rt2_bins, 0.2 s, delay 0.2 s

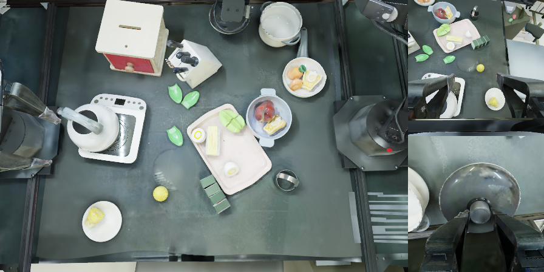R 335 -97 88, 1 -1 -100, 12 99 -1, 24. L -64 220 321, -15 -67 -73, -98 2 19, 59. Camera -141 -11 708, 20 -1 -98, -2 -100 1

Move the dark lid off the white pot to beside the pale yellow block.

0 129 130 124 128 128 128 202 128 128 128 128 128 128 0
